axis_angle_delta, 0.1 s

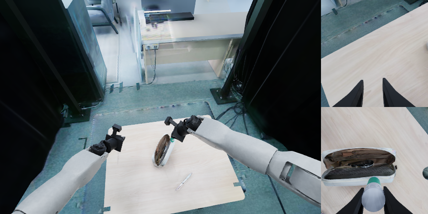R 602 -19 220, 21 41 -89, 88 -47 -1, 24. L 596 282 195, 70 -30 -65, -40 -92 -1, 24. Base. Camera 159 61 1036, 62 0 -78, 0 -100 1

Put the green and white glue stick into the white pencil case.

right position: 1.2 1.1 0.1; rotation: -0.06 -0.16 0.98 1.5; gripper: 1.8
left position: -0.1 -0.2 -0.1; rotation: -0.82 0.31 -0.47 0.2; gripper: 2.4
base: 0.0 0.0 0.0
